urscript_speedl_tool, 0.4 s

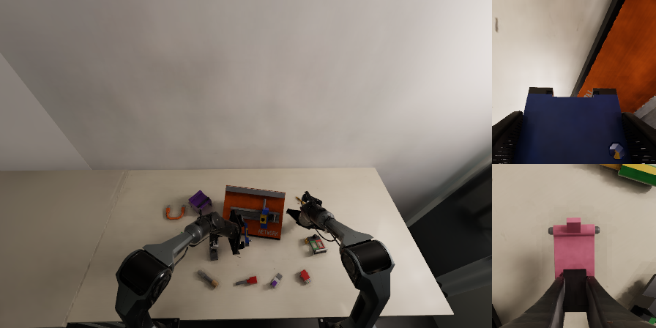R 272 868 442, 13 96 25, 87 1 -50, 17. L 12 831 370, 54 82 18, -9 -16 98, 76. Camera 926, 2 74 67, 100 -2 0

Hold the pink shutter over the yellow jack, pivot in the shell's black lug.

speedl(in_tool([-0.002, -0.025, 0.077, -0.27, 0.10, 0.86]), a=5) # right
rq_move(255) # right
speedl(in_tool([0.131, 0.136, -0.094, -0.51, -0.07, 0.68]), a=5) # left
rq_move(166) # left
